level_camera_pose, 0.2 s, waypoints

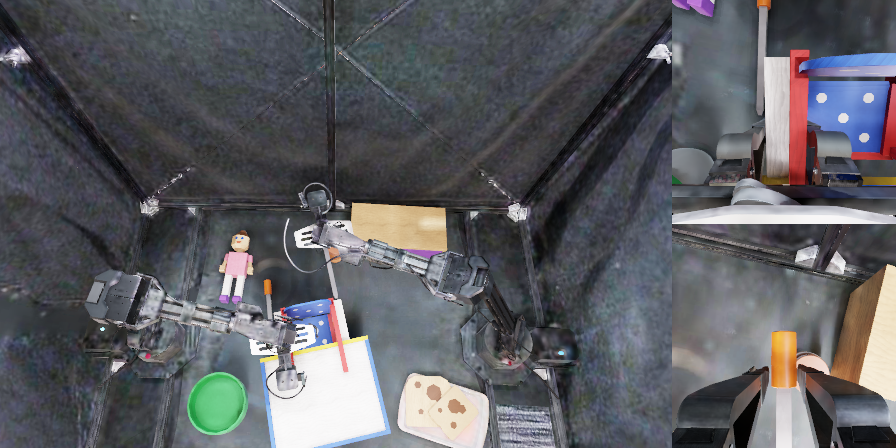R -37 1124 500, -7 91 41, 98 -2 20, 20. L -134 1136 222, -6 99 15, 98 3 21, 28. Camera 1260, 0 90 43, 100 0 0
R491781375493591541598498520020 L467784305494599515598503521028

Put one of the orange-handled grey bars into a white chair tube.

R490774372489590542598503521000 L467784305495599515598502521000
